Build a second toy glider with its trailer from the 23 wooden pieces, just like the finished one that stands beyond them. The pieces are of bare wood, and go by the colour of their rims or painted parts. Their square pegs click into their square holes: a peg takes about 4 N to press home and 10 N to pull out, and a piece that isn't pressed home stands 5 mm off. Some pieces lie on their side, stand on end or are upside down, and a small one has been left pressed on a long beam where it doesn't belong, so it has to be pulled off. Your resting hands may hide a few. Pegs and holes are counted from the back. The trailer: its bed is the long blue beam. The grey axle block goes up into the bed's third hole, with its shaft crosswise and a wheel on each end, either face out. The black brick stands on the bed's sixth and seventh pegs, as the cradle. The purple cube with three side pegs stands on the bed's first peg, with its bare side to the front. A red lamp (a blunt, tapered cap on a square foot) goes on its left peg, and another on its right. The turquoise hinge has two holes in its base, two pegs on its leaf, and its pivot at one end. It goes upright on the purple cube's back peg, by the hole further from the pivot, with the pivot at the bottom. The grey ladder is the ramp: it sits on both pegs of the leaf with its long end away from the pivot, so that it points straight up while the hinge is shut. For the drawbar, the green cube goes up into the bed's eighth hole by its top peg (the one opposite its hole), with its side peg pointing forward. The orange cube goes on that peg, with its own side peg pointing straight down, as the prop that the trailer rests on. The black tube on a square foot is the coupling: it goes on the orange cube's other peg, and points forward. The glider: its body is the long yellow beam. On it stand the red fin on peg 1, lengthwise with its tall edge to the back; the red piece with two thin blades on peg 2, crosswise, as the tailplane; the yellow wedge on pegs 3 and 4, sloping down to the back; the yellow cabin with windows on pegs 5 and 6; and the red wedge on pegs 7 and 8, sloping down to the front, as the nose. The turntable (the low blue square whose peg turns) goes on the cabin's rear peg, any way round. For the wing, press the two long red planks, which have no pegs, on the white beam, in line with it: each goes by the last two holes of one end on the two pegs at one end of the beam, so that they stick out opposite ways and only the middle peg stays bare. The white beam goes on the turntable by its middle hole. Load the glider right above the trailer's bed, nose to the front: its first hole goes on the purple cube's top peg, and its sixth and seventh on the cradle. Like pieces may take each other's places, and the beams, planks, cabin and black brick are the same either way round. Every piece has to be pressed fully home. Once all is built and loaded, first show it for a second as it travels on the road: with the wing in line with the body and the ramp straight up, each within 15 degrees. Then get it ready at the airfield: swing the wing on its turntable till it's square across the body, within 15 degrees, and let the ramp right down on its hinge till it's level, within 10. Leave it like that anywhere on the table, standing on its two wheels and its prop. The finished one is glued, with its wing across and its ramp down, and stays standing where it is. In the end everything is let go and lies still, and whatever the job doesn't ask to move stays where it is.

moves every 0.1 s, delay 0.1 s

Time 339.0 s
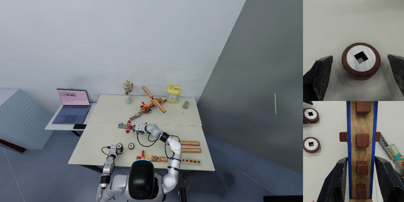C550 R472716357435568533510464593031e535683310 L426763338513550586599500485071e424732253

L503508505
L503509505
L502506504
L502505503
L503505503
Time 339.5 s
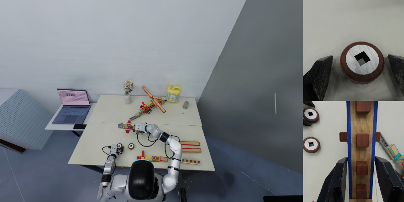C550 R472716357435568533510464593031e535683310 L426765340513550586599500485071e425733255

L503504503
L503503502
L503501501500500500460
L503500501500500500460
L503500501500500500460
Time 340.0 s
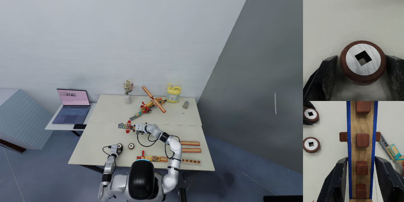C550 R472716357435568533510464593031e535683310 L426766340513550586599500485051e425734255

L503500501500500499460
L502500501500500500460
L502500501500500500460
hold
hold
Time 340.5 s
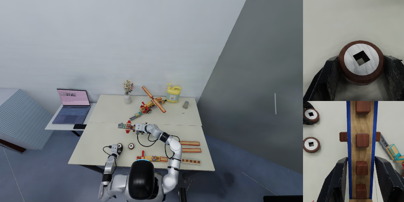C550 R472716357435568533510464593031e536683310 L427766340513550586599500485051e425734256

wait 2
R500501495504494502490 L500494500
R499501491508488505490 L500488500
R500501487513485507490 L500477500
R501501485515485507490 L498470500
R504499484517486507490 L509468500500507497490
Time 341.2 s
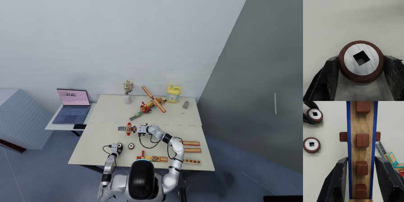C550 R473716354426559531500454589031e542686308 L427761341513550586599501485051e423732256

R505498484518487506490 L519469500499513495490
R508498483519489505490 L527470501498518493490
R509498483520490504490 L530469501498519492490
R512500482520491502490 L530469501498519492490
R513502481521492501490 L529470500498518492490
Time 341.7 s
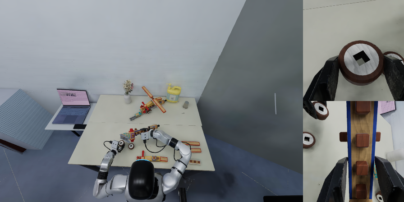C550 R478714348418546535491430571031e553689303 L438748341537550578592493461051e418727261

R514504480521494499490 L529470500498518492490
R515506479521494498490 L529470499498518492490
R514509478520495496490 L529470499498519492490
R515511478520495495490 L527471499497518492490
R515515478519496493490 L528472499496519492490
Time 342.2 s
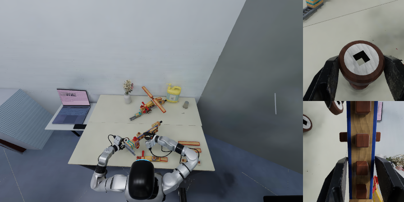C550 R485715341418538542483412545031e561689295 L451734341562546563576484437051e414721271

R515518479519497492490 L528472499496519492490
R509515485511498494490 L527473499496518492490
R503510492505499497490 L526474499496518492490
R500505497 L526473499496518492490
R501505499 L526473499496518492490
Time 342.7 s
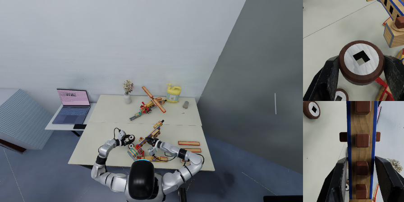C550 R489719336419537546474408528031e564688290 L465721341582541540552476418051e415714284

R501505498 L526473499495518492490
R501505498 L524474500495517493490
R500504499 L516483500496511495490
R500502500 L512487501497509496490
L511486501498509496490
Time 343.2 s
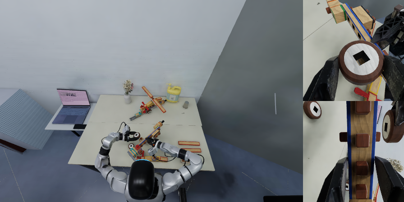C550 R489720335419537546474408529031e564689290 L475712340592535518530468410051e419708295

L512482503499509495490
L510486503499507496490
L506490502499504497490
L503496501
L501500500
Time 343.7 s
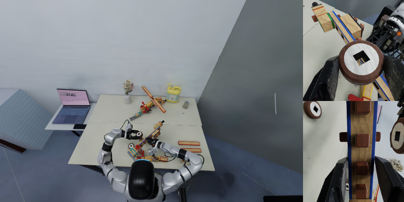C550 R489720335419537546474408529031e564689290 L479708340594533508519466408051e421706299

L502501500
L502501500
L502500500502499498490
L501500500502499498490
L501496501502500497490
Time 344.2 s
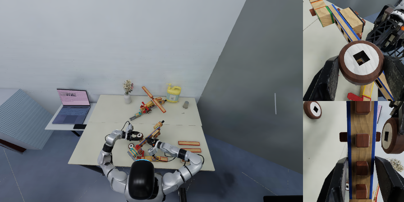C550 R489720335419537546474408529031e564689290 L480712339594534508520465409051e421708298

L501493501502500497490
L500492502502500497490
L500492502
L500492502
L499493502
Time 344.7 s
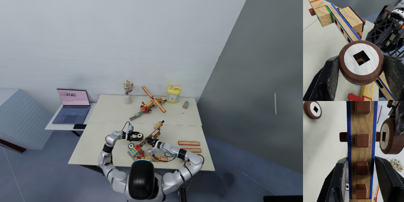C550 R489720335419537546474408529031e564689290 L480712339594533508520465408051e421709298

L499493501
L500495500
L500497500
hold
hold
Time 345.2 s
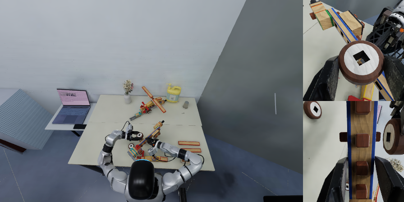C550 R489720335419537546474408529031e564689290 L480710339595531508519466408051e421709298

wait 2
L501502499
L502505498499499500490
L502508497499498501490
L502507497
L502506497
L502505498
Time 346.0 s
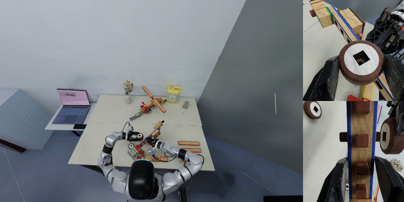C550 R489720335419537546474408529031e564689290 L480712338594532510521466408051e421710297

L501504499
L501502499
hold
hold
hold
hold
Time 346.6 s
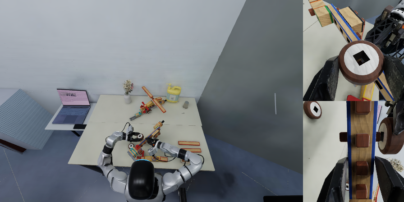C550 R489720335419537546474408529031e564689290 L481713338594532509521466408051e421711296

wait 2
L500502500
L500503500
L501503500
L501503500
L501503500
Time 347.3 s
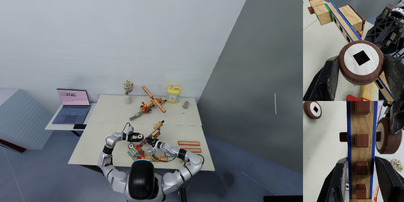C550 R489720335419537546474408530031e564689290 L481714338594531509521465409051e421712296

L501503499
L501503499
L501503499
R499497501501500501490 L501504499500500500490
R498494501502500502490 L500506499499500500490
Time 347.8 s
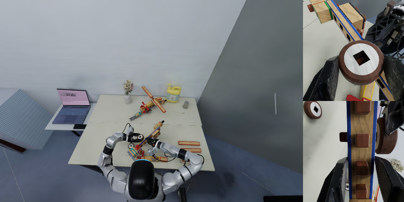C550 R489720335419537546474408530031e564689290 L481715337594531510521465409051e421712296

R498494502 L500506499
R498493502502500502490 L501507498498500501490
R498491502503500502490 L501509497497500502490
R497488503504500503490 L501511497497500502490
R496485504505499504490 L501512496496500502490
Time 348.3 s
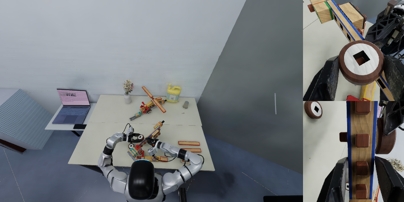C550 R489720335420538546474408530031e564689291 L481716337594531510521465409051e421713295

R496486504505499504490 L500511496496500502490
R496484503505499504490 L500511496496501502490
R495482504506500505490 L500513495495501502490
R495482504506500505490 L501515495495501502490
R495481505506500505490 L501517494495501503490
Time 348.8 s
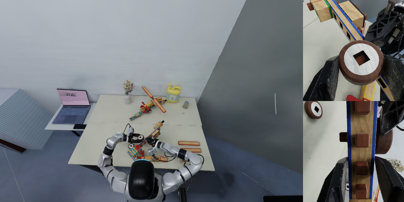C550 R489720335420538546474408530031e564689291 L481717337595531510521465409051e421714295

R495480505507500506490 L502518494495501503490
R494479505507500506490 L502519493494501503490
R500500500500500500490 L500500500500500500490
R500500500 L500500500
hold
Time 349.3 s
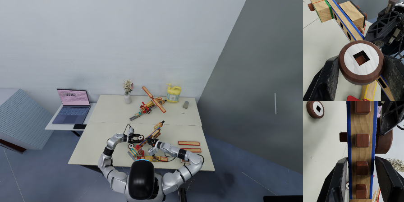C550 R489721335420539546473409531031e564689291 L482717337595531511522465409051e421714294

R499497501 L500502499
R499497501 L500502499
R499497501 L500502499
R499497501 L500502499499500500521
R499497501 L500502499499500500521
R500498500 L500502499500500500518
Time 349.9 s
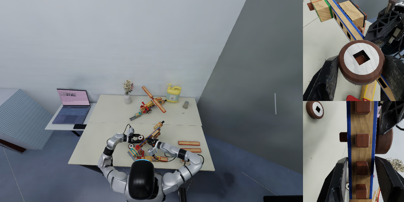C550 R489720335419538546474408530031e564689291 L482718337595531510521464409069e421714294

hold
hold
hold
hold
L494494502
L489489502
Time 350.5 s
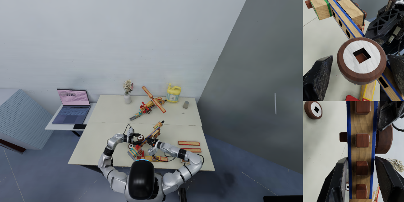C550 R489720335420538546474408530031e564689291 L481718336595531510521464409071e420714294

L484483503
L482480503
L481498503501499504500
L481517501502498508500
R500490500 L482530500503498510500
